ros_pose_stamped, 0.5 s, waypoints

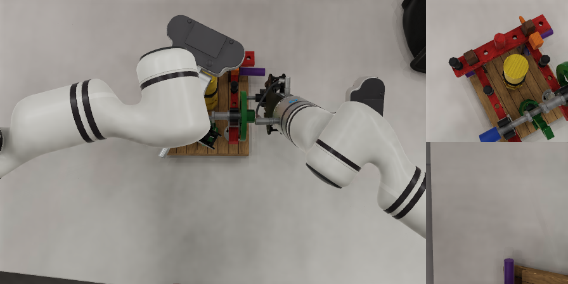R 444 -42 114, 48 22 -85, -86 -8 -50, 13. L 361 69 164, 17 -1 -98, -38 -92 -6, 0. Camera 105 10 1018, 27 3 -96, 10 -99 0
right_pose: {position: {x: 0.4443, y: -0.0423, z: 0.1140}, orientation: {x: -0.725, y: 0.633, z: -0.113, w: 0.247}}
right_gripper: {position: 0.0133}
left_pose: {position: {x: 0.3608, y: 0.0689, z: 0.1643}, orientation: {x: -0.977, y: 0.197, z: -0.086, w: 0.015}}
left_gripper: {position: 0.0000}

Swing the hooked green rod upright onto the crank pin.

right_pose: {position: {x: 0.4441, y: -0.0425, z: 0.1140}, orientation: {x: -0.724, y: 0.633, z: -0.113, w: 0.248}}
right_gripper: {position: 0.0000}
left_pose: {position: {x: 0.3424, y: 0.0455, z: 0.0794}, orientation: {x: -0.992, y: -0.021, z: -0.124, w: 0.009}}
